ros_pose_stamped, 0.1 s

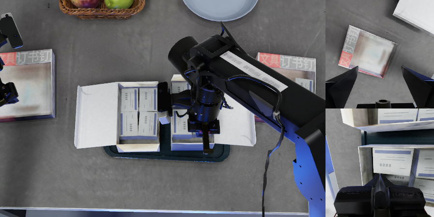R 276 -85 43, -21 3 -98, 98 1 -21, 0. L 355 300 116, 6 -16 -99, -89 -45 1, 87. Camera 2 -6 858, 37 0 -93, 1 -100 0
right_pose: {position: {x: 0.2760, y: -0.0851, z: 0.0427}, orientation: {x: -0.701, y: -0.705, z: 0.065, w: 0.087}}
right_gripper: {position: 0.0000}
left_pose: {position: {x: 0.3549, y: 0.3002, z: 0.1160}, orientation: {x: 0.848, y: -0.523, z: 0.068, w: 0.050}}
left_gripper: {position: 0.0870}

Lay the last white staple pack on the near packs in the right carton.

right_pose: {position: {x: 0.2767, y: -0.0916, z: 0.0841}, orientation: {x: -0.702, y: -0.704, z: 0.063, w: 0.085}}
left_pose: {position: {x: 0.3549, y: 0.3004, z: 0.1160}, orientation: {x: 0.849, y: -0.522, z: 0.068, w: 0.050}}
left_gripper: {position: 0.0878}
